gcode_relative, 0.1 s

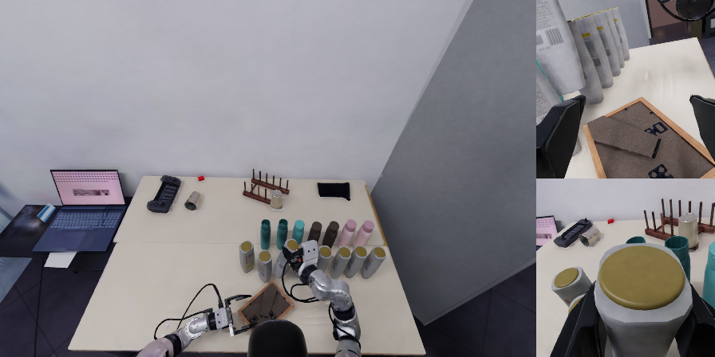R 373 -56 242, 86 45 -22, 40 -88 -25, 36. L 216 73 125, 24 -97 -1, -94 -23 -25, 75. Camera -43 44 1009, 69 -4 -72, -4 -100 2

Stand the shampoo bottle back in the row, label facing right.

T1 G91 G1 X5.9 Y8.3 Z-7.4 A-2.3 B0.1 C-2.7 S14.7
T2 G91 G1 X0.0 Y0.0 Z0.0 A0.0 B0.0 C0.0 S76.2
